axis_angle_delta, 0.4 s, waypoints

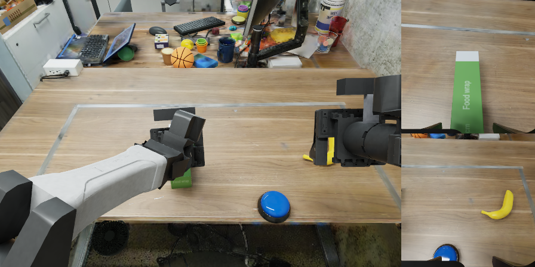R 335 -245 237, 74 1 -67, 2 -100 0, 73. L 431 80 101, 78 8 -62, 10 -100 0, 74. Camera 10 24 649, 69 0 -73, 0 -100 0

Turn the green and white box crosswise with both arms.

left position: 0.5 0.1 -1.2; rotation: 0.70 0.71 -0.03 1.0
